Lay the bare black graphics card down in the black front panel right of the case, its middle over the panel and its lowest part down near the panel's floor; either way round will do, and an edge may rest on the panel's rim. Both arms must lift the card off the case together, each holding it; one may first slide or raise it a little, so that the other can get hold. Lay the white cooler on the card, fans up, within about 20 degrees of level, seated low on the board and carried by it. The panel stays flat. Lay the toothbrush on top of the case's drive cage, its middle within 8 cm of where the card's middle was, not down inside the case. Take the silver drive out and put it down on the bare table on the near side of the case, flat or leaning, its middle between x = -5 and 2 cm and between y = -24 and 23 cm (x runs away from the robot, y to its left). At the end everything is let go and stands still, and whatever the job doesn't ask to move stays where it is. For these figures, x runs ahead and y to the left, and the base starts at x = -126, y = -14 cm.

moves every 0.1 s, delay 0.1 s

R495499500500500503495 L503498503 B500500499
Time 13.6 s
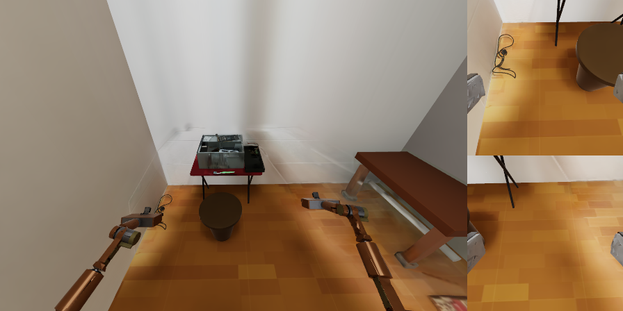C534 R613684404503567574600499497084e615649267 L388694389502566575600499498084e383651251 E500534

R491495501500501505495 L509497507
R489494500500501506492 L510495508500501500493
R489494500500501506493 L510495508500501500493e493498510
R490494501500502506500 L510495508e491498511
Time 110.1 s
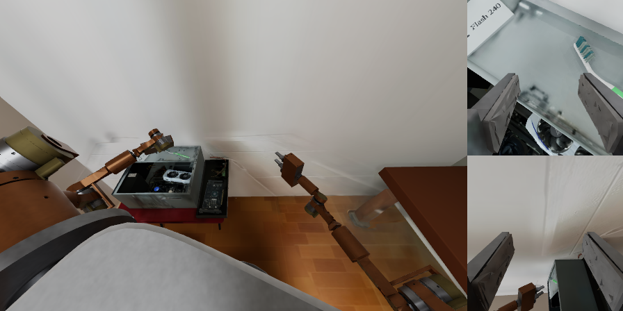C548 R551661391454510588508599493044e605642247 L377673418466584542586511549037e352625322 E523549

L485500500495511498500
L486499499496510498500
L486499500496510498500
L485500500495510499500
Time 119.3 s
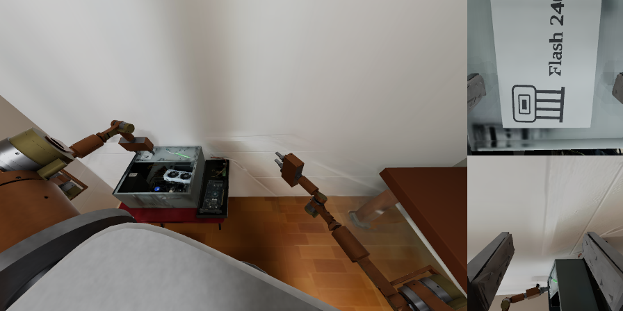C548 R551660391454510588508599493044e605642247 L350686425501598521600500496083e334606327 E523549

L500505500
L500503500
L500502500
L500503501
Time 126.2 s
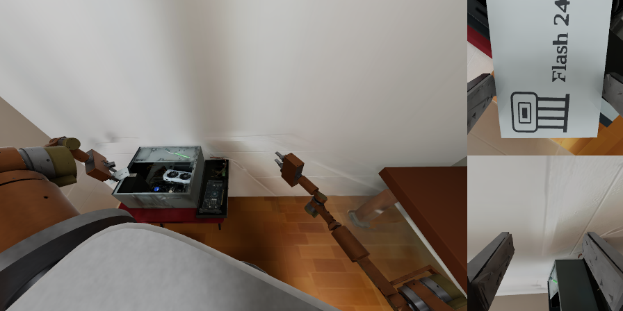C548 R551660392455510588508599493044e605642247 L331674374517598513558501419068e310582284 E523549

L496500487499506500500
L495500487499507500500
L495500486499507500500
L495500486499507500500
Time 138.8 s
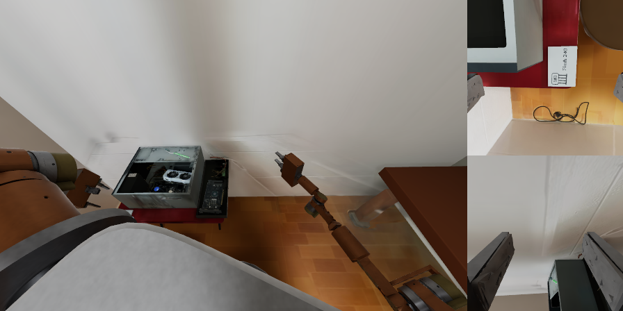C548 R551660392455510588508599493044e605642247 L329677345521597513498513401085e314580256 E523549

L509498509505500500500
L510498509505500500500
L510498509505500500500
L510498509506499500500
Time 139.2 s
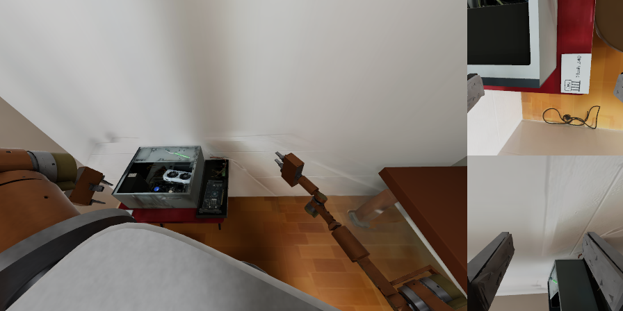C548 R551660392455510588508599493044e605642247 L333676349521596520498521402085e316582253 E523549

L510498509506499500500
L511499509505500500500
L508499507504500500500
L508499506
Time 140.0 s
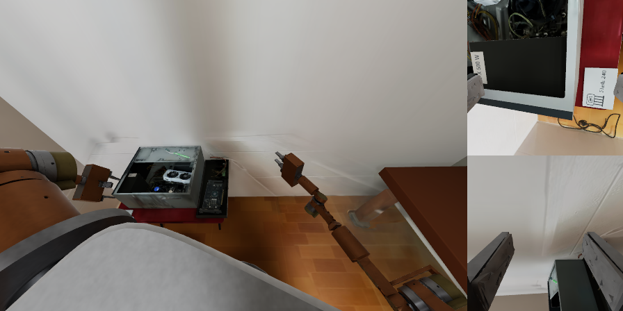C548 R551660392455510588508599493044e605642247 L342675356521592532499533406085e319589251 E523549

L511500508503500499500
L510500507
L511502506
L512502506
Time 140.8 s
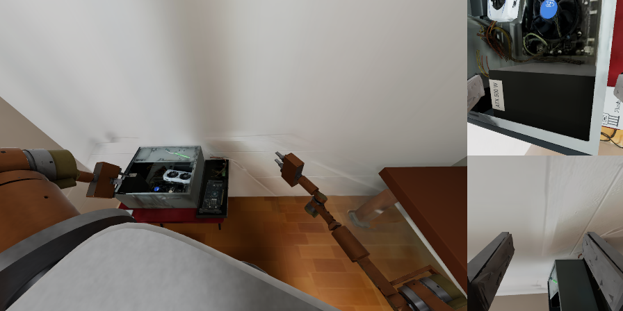C548 R551660392455510588508599493044e605642247 L352676362521591536499537407085e322596254 E523549

L512502506
L509502505
L509502505
L511502505
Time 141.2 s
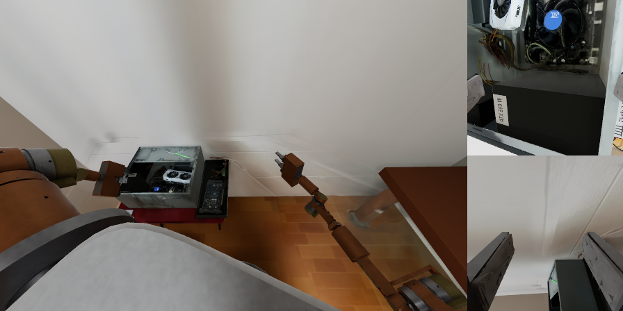C548 R551660392455510588508599493044e605642247 L356677364521591535499537407085e323599256 E523549

L513502506
L513503506
L513503506
L512502506
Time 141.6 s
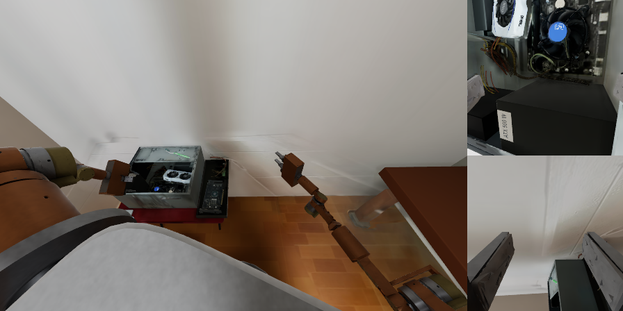C548 R551660392455510588508599493044e605642247 L361678366521591536499537407085e324602259 E523549

L512502506
L510502504
L510502504
L512503505e501504508
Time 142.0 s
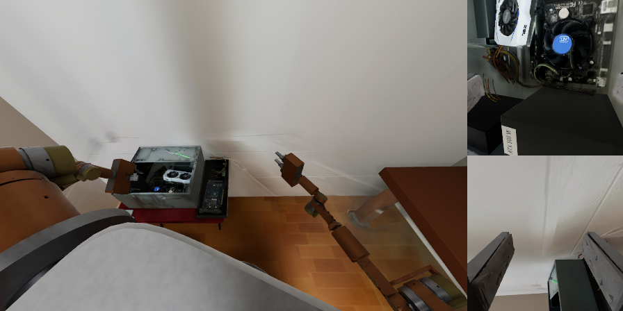C548 R551660392455510588508599493044e605642247 L366679368521591536499537407085e326605262 E523549

L513503506e501504509
L512502506
L512502506
L512503506
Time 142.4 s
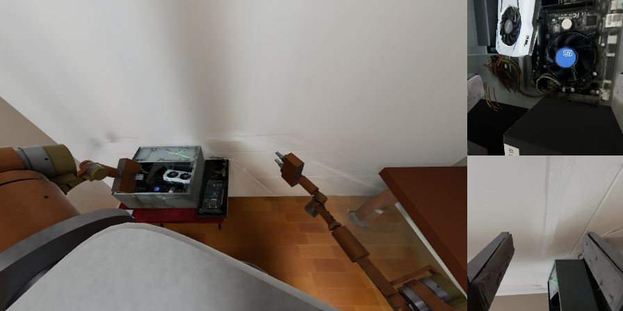C548 R551660392455510588508599493044e605642247 L372681371521591535499536407085e327609266 E523549

L513503506
L510502505
L510502505
L512503505
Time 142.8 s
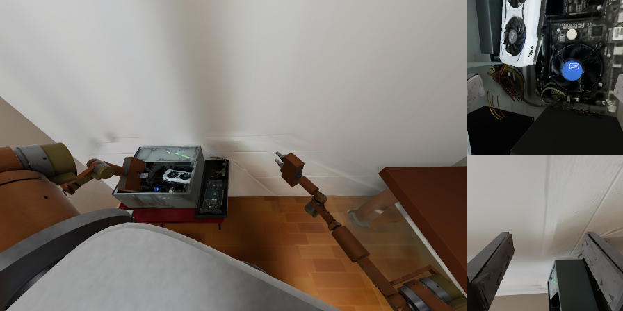C548 R551660392455510588508599493044e605642247 L376681373521591536499537407085e329612269 E523549

L513503506
L512503506
L512503505
L513503505
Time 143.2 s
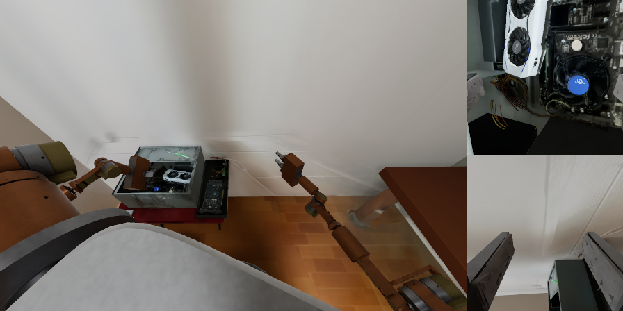C548 R551660392455510588508599493044e605642247 L382682376522591536499537407085e332616272 E523549

L513503506
L510503505e502503507
L509504504e502502506
L511505504
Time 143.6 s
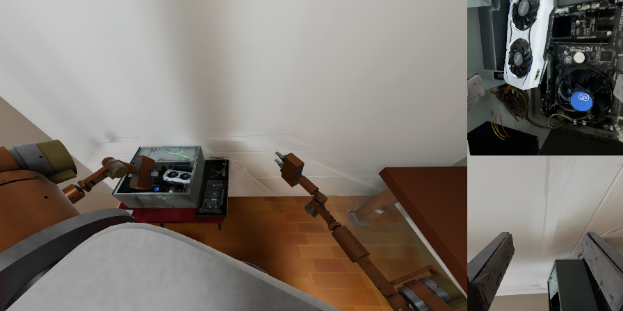C548 R551660392455510588508599493044e605642247 L387684377522591536499537407085e334619276 E523549

L512505505
L512505505
L512505504
L512505504
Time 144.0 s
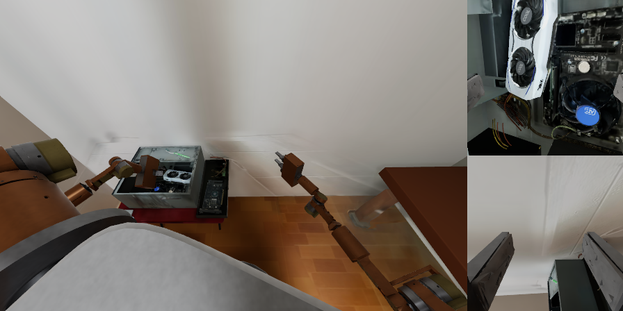C548 R551660392455510588508599493044e605642247 L392686380522591536499537407085e337622278 E523549

L512506505
L510504504
L509504503
L511506504
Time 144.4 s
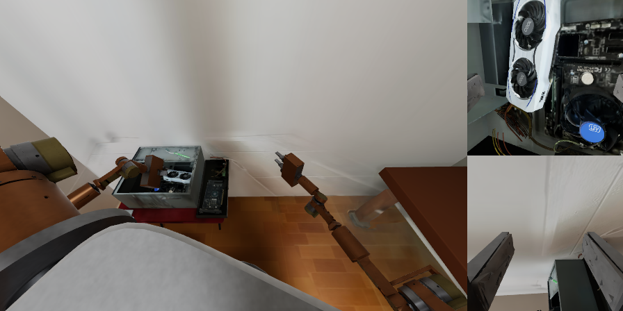C548 R551660392455510588508599493044e605642247 L396688381522591536499537407085e340624281 E523549

L512506504
L512506504
L512506504
L512506504
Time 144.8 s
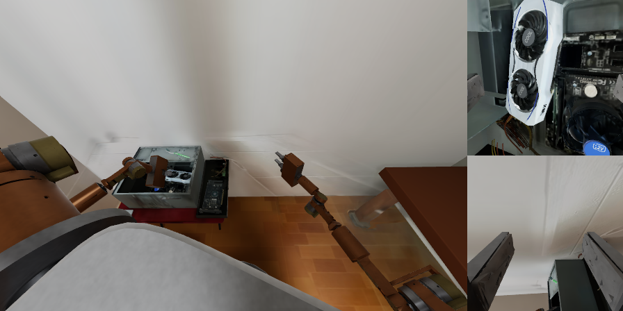C548 R551660392455510588508599493044e605642247 L401691383522591536499537407085e344628283 E523549

L512506504
L509505504
L509505504
L510507504
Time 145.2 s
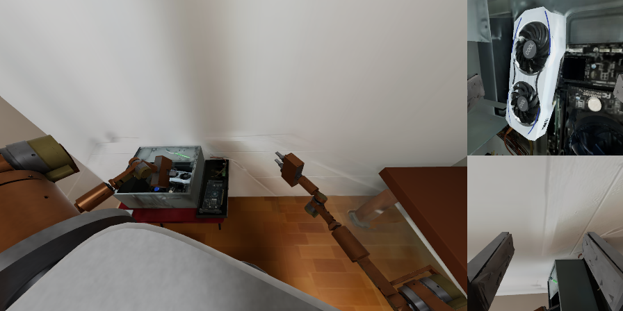C548 R551660392455510588508599493044e605642247 L406693385522591536499537407085e348630285 E523549

L511508504
L511508504
L511507505
L510506505
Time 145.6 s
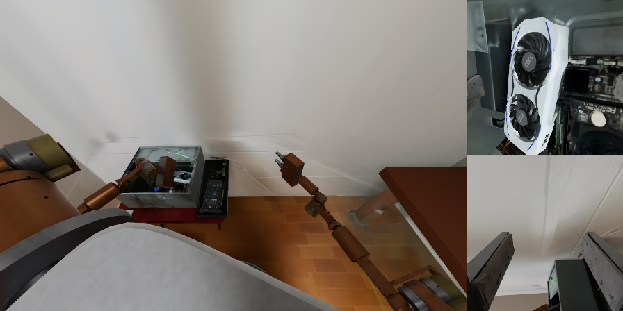C548 R551660392455510588508599493044e605642247 L410697386521591536499537407085e351633287 E523549

L509506504
L506504502
L504504502
L504506503
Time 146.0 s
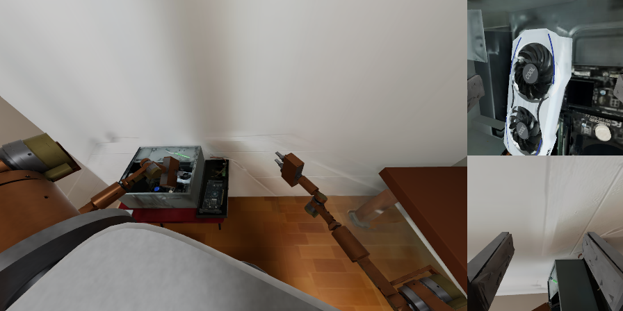C548 R551660392455510588508599493044e605642247 L413699388521591536499537407085e354634289 E523549

L504507503
L504506502
L503505502
L503505502
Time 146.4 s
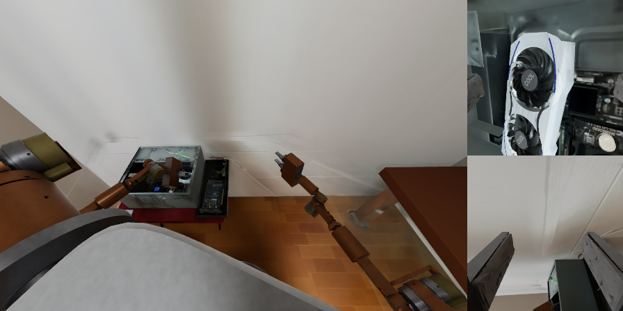C548 R551660392455510588508599493044e605642247 L414702389521591536499537407085e356635290 E523549

L503504502
L502504502
L502504502
L502503502
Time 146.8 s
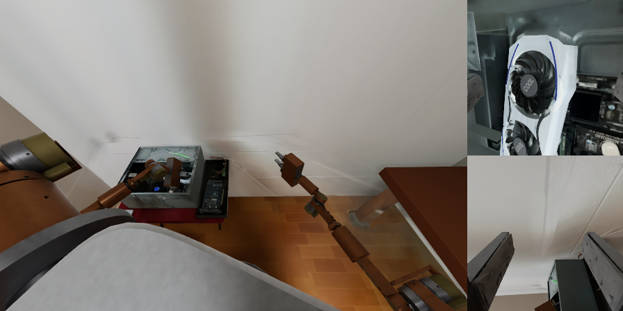C548 R551660392455510588508599493044e605642247 L415703390521591536499537407085e357636291 E523549

L502503501
L502503501
L502503501
L501503502
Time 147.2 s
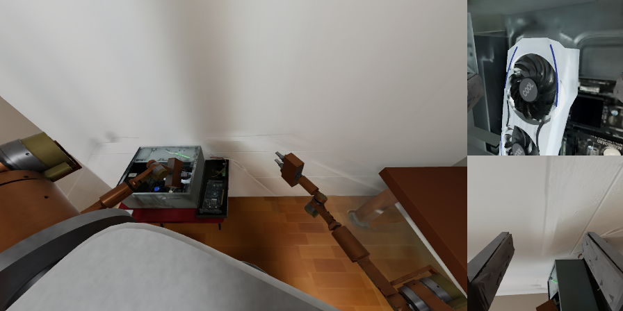C548 R551660392455510588508599493044e605642247 L416705390521591536499537407085e358636291 E523549

L501504501
L502504501
L502504502
L502503502
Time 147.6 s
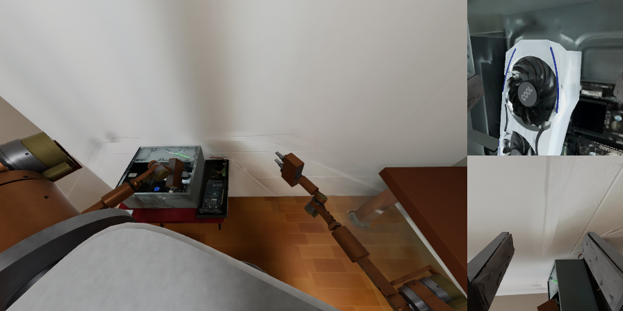C548 R551660392455510588508599493044e605642247 L417706391521591536499537407085e358637292 E523549

L501502501
hold
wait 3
L502503502501500501500
L503505504
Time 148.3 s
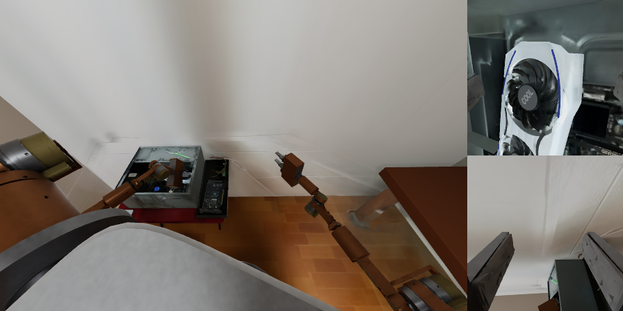C548 R551660392455510588508599493044e605642247 L417707392521591536499537407085e359637292 E523549

L503504503
L502503503
L502505503500499500500
L503505503
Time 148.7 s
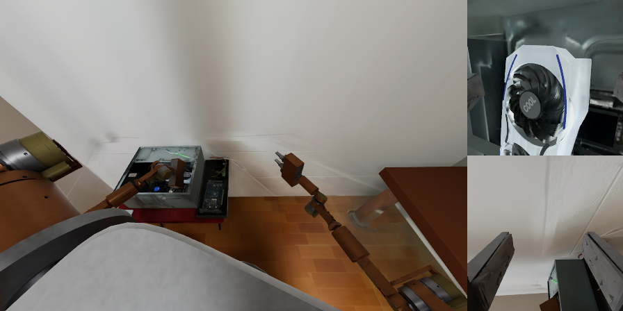C548 R551660392455510588508599493044e605642247 L418709393520591537499538407085e361638293 E523549

L503504502
L502504502501499501500
L501503502
L501503501
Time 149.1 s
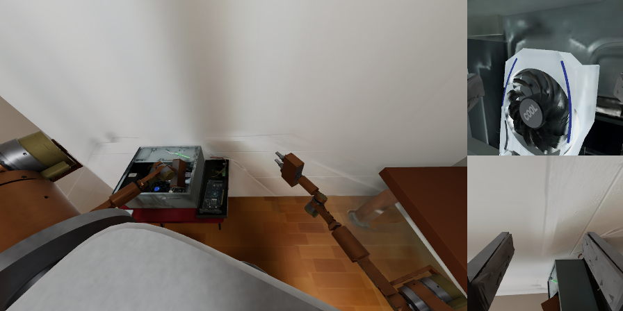C548 R551660392455510588508599493044e605642247 L419711394519591538500538408085e363639293 E523549

L501504502
L501504502
L501504501
L501504501
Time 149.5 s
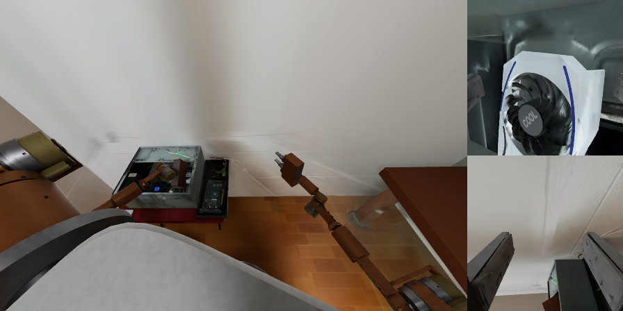C548 R551660392455510588508599493044e605642247 L420712395519591538500538408085e364639294 E523549

L501504502
L500502501
L500502501
L500504501
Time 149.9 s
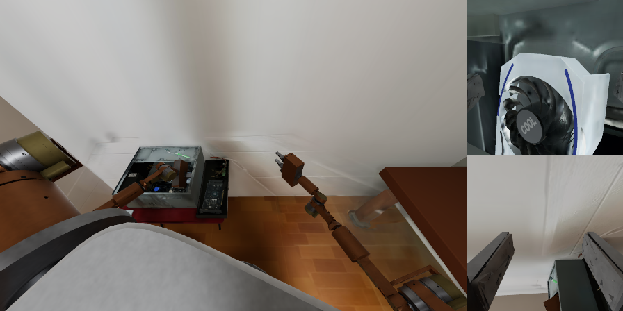C548 R551660391455510588508599493044e605642247 L420714395519591538500538408085e364640294 E523549

L501504501
L501502501
hold
hold
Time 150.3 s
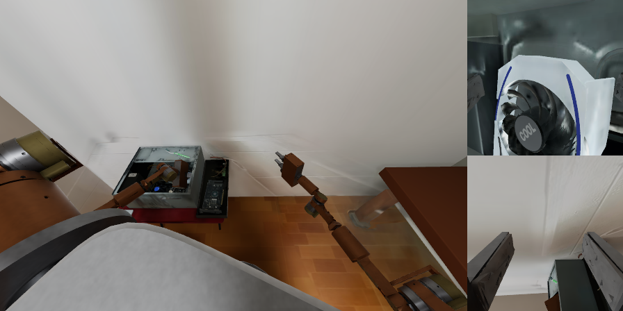C548 R551660391455510588508599493044e605642247 L420715396519591538500538408085e365640295 E523549

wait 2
L500501502
L500502503500501499500
L500502503
L500503503
L501503503
